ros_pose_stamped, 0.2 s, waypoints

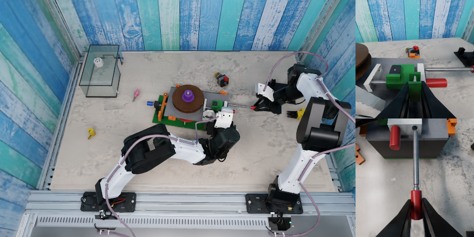R 359 -271 103, 9 61 -79, 99 -16 -1, 14. L 319 -125 119, 97 -16 -18, -16 -99 3, 14. Camera -177 29 949, 49 2 -87, 2 -100 -2
right_pose: {position: {x: 0.3586, y: -0.2708, z: 0.1032}, orientation: {x: -0.722, y: -0.611, z: -0.243, w: 0.215}}
right_gripper: {position: 0.0140}
left_pose: {position: {x: 0.3192, y: -0.1254, z: 0.1187}, orientation: {x: 0.765, y: -0.054, z: 0.638, w: 0.062}}
left_gripper: {position: 0.0140}

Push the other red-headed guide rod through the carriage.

right_pose: {position: {x: 0.3590, y: -0.2674, z: 0.1042}, orientation: {x: -0.725, y: -0.607, z: -0.247, w: 0.211}}
right_gripper: {position: 0.0000}
left_pose: {position: {x: 0.3189, y: -0.1254, z: 0.1188}, orientation: {x: 0.765, y: -0.054, z: 0.638, w: 0.062}}
left_gripper: {position: 0.0000}
